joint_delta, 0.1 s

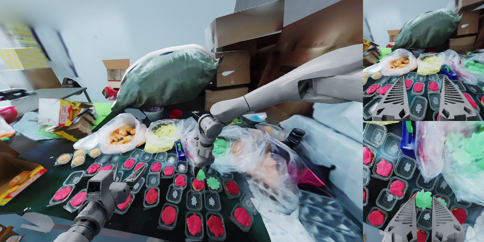R joints 61 -31 -133 -113 164 -27 -49, 389 -84 84, 0 1 -100, 30 -95 -1, 53. L joints 127 -3 -9 -162 -5 16 -6, 348 259 214, 93 -1 -35, -1 -100 -2, 119. Base. Camera 48 26 657, 84 -1 -54, -1 -100 0

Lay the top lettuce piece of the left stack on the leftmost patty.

R486517486470495553504497 L500500500500500500500499 B500500500
